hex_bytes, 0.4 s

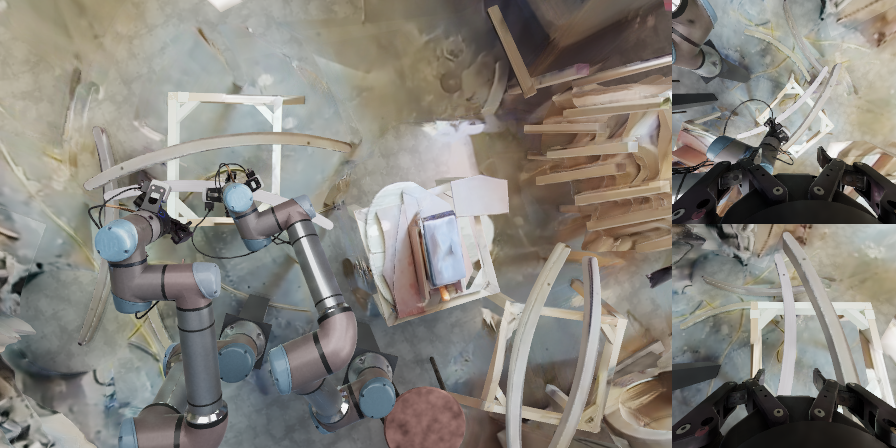R -256 1722 -41, -23 97 2, 5 0 100, 78. L -334 1346 -76, 15 98 15, -69 0 72, 88. Camera 2285, 5 100 -8, 100 -5 0

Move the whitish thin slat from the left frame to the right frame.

85081F8B67E781D8421D3800800800800800800000
